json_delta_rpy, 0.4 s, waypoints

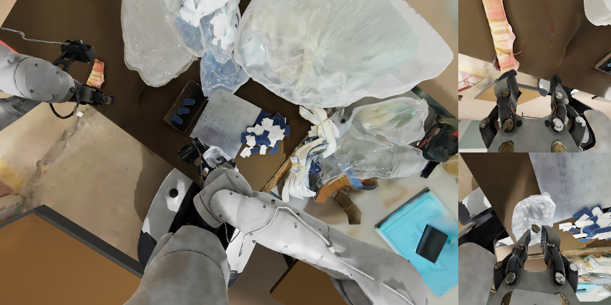R 261 63 72, 5 13 -99, 91 -42 0, 20. L 302 475 78, 0 0 -100, 21 -98 0, 62. Camera 369 78 728, -8 -3 -100, 42 -91 0

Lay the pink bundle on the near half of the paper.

{"right": {"position": {"x": 0.1, "y": 0.3, "z": 0.2}, "rotation": {"roll": 0.0, "pitch": 0.0, "yaw": 0.1}, "grip": 0.26}, "left": {"position": {"x": 19.9, "y": 39.1, "z": 2.0}, "rotation": {"roll": 0.3, "pitch": -0.1, "yaw": -2.8}}}
